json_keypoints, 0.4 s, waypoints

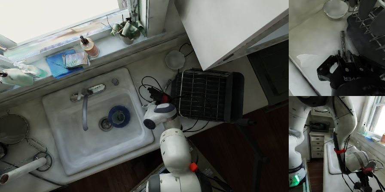R 466 -380 14, 24 -58 -78, -92 -39 0, 36. Camera 438 -192 1151, 9 -8 -99, -64 -77 0
{"arm": {"points": [436.5, -310.4, 107.6, 491.5, -369.1, 14.2, 439.9, -390.8, 14.3]}}

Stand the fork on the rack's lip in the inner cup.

{"arm": {"points": [436.7, -311.4, 106.9, 475.4, -379.0, 15.1, 457.0, -386.6, 15.1]}}
